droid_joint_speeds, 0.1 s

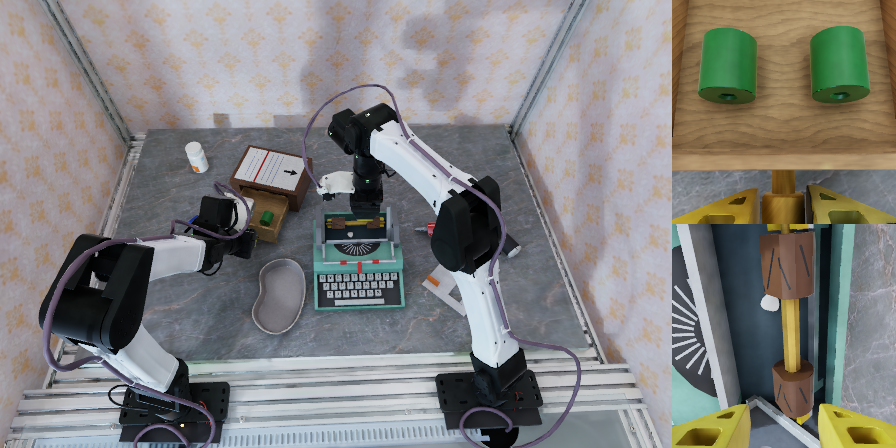R joints 31 128 125 -87 0 -56, 365 -80 139, -2 -1 -100, 100 -5 -2, 28. L joints -12 93 38 5 1 2, 364 200 43, 61 -19 -77, -30 -95 0, 16. Camera -161 14 866, 56 -3 -83, -4 -100 1

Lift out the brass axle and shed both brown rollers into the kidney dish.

[0.05, 0.08, 0.07, 0.00, 0.00, -0.03, 0.70, 0.00, 0.00, 0.00, 0.00, 0.00, 0.00, 0.96]
